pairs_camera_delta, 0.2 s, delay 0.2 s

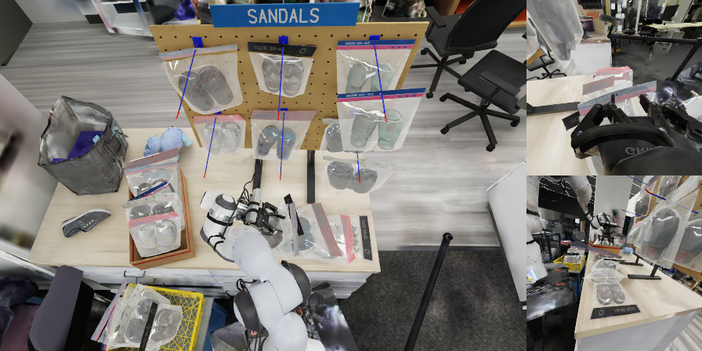R 77 205 1294, 90 33 27, -19 87 -45, 59. Camera 1447, -6 -49 -87

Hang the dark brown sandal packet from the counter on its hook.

position x=-1 y=+26 z=-29 rotation rx=-20.3 ry=-5.6 rz=-7.5
